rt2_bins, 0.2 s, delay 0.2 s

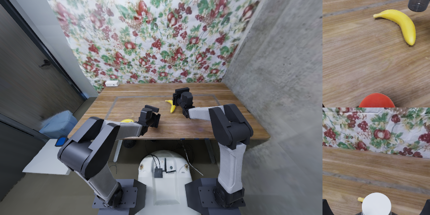R 583 -93 112, 95 26 -19, 26 -96 0, 42. L 418 82 29, 76 -31 -57, -38 -92 0, 50. Camera 11 24 618, 69 1 -72, -1 -100 -1

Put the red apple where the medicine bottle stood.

0 141 155 128 128 127 137 148 121 131 141 129 128 129 2
